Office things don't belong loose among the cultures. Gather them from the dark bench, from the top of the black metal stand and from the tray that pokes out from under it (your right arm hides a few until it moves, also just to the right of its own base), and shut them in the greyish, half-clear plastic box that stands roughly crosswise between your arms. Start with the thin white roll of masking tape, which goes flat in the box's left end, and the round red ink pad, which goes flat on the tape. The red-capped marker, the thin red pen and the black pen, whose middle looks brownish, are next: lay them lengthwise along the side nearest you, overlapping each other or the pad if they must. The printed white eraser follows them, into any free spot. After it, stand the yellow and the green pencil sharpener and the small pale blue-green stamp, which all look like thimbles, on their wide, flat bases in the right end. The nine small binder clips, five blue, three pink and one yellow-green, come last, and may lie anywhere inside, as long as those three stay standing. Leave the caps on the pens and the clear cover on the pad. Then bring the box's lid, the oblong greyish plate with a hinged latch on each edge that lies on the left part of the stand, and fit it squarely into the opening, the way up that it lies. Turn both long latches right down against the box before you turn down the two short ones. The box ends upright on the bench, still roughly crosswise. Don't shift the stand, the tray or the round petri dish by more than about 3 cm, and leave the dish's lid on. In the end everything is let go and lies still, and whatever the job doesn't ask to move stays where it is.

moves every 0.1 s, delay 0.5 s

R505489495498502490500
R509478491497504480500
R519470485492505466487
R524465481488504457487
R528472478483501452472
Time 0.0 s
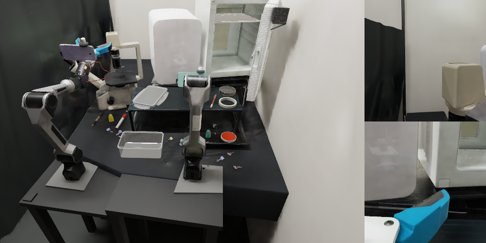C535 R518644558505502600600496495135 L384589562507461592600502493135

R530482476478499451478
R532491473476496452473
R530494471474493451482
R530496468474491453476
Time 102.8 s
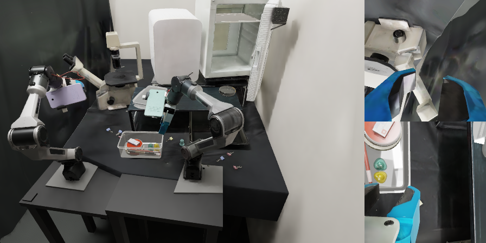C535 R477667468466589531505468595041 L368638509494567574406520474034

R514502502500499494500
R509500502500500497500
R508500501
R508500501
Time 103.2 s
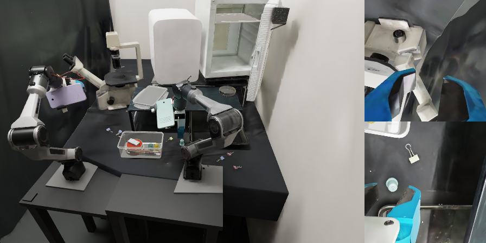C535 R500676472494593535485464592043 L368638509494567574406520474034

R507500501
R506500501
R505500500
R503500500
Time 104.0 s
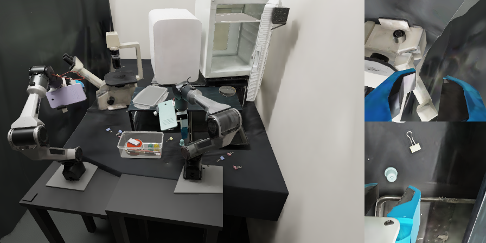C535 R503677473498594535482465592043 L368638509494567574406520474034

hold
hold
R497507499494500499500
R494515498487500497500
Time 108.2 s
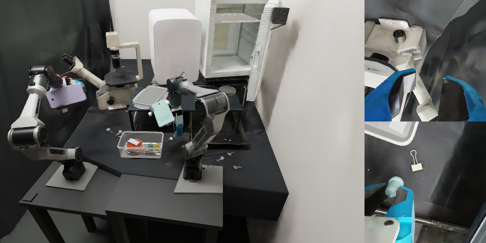C535 R494679476495597522460477589018 L368638509494567574406520474034

R462492480507456491490
R471501483504466490490
R486508493501481490490
R496513501499492491490
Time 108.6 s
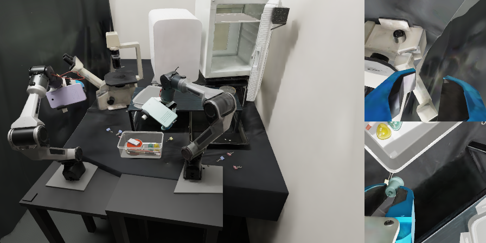C535 R478669477481594529418468548018 L368638509494567574406520474034

R502508506500498493490
R503500507502499496490
R502495507503499498490
R502494508503499499490
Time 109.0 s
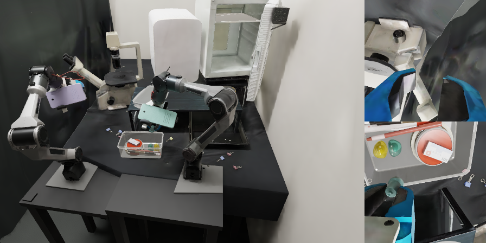C535 R465668469474594524404473503018 L368638509494567574406520474034

R502494508503499499490
R502494508503499499490
R502495507503499498490
R503497505
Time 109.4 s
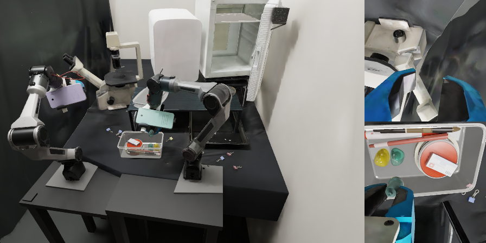C535 R465673468480596519402479500018 L368638509494567574406520474034

R503499503
hold
hold
hold
hold
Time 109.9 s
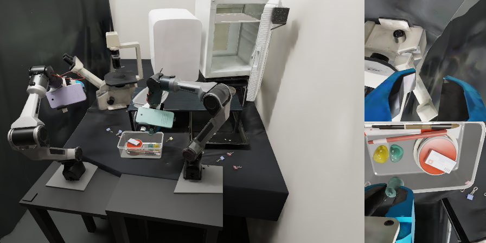C535 R465671469480596521402480499018 L368638509494567574406520474034

R502508499498501498490
R503516499496501495490
R503523499495501493490
R502527499494501493490
R501529499494501493490
R500530500495502494490
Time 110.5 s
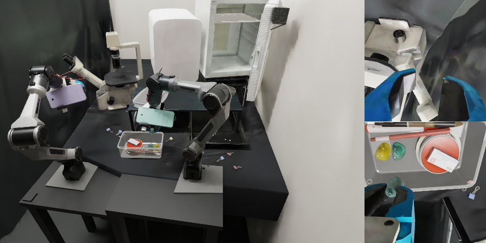C535 R465671470481596522402481499018 L368638509494567574406520474034

R500530500495502494490
R500530499495502494490
R500525499495502495490
R500521500496502497490
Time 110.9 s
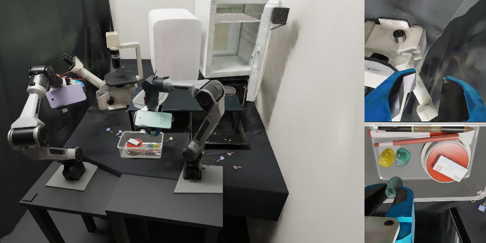C535 R466678469490598517401490500018 L368638509494567574406520474034

R499513500
R498507500
R499504499
R500503498
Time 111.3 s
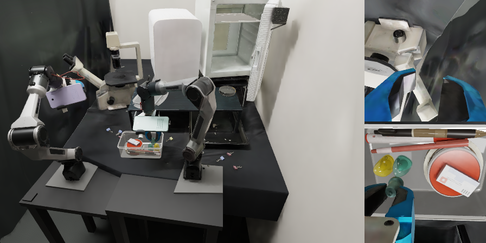C535 R466686469497599512400497500018 L368638509494567574406520474034

R500503498499502501514
R500502498499501501509
R499501499500501501505
hold
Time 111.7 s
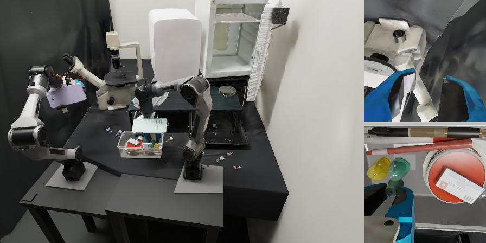C535 R466690470501600509400501501018 L368638509494567574406520474034

hold
hold
hold
R499487500
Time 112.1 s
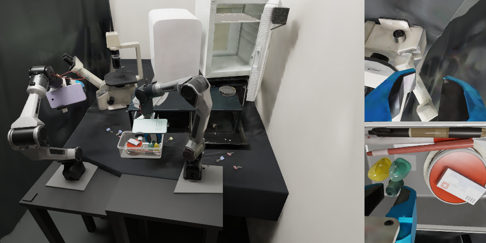C535 R467691470501600509400501502027 L368638509494567574406520474034

R499474500501499502500
R498458499506498509500
R499447498510498515500
R506443502514504518500
R514446505515511518500
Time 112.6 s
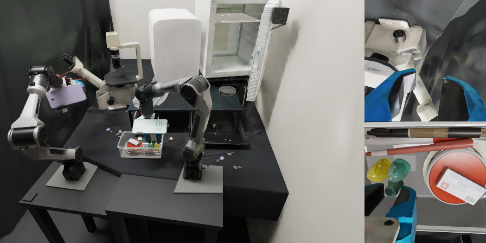C535 R466691470501600509400501502027 L368638509494567574406520474034

R528467513511527512504
R539487522508540507500
R548505523505546502508
R552512520504547501506
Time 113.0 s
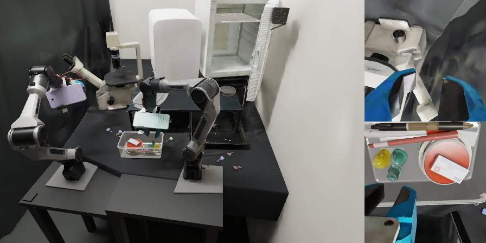C535 R465678471488598517401487502027 L368638509494567574406520474034

R544518513502540499500
R535523507500535498500
R524523503499525496500
R517521502498518496500
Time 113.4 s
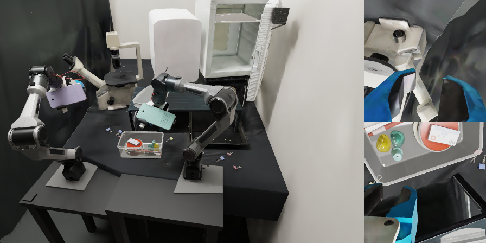C535 R472669474482593532409472529032 L368638509494567574406520474034

R510513503499509497500
R506506504500504497500
R504501504
R503500504
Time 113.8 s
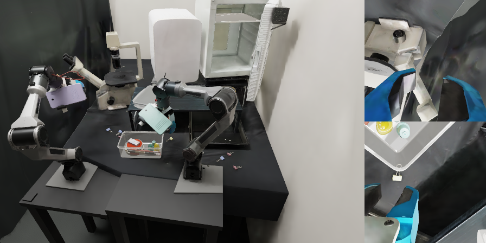C535 R485675476498593537431472566036 L368638509494567574406520474034

R503499504
R503499504
R502499504
R502499502
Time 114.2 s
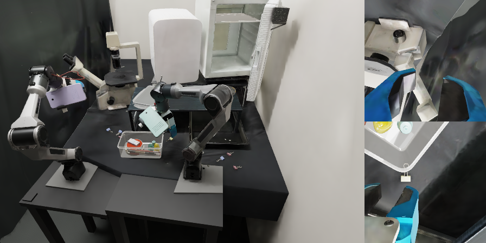C535 R487680476505594535438475575036 L368638509494567574406520474034

hold
hold
hold
hold
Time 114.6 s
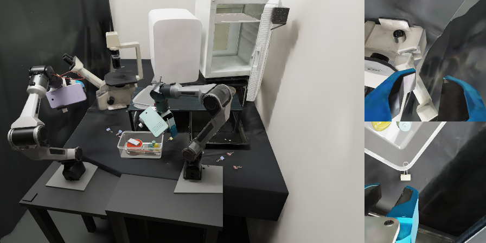C535 R488680477506593535438476575036 L368638509494567574406520474034

R500509506495501498500
R502518511490502495500
R502524515484502493500
R499526515479502494500
R496527511483501497500
R496529505489501500500
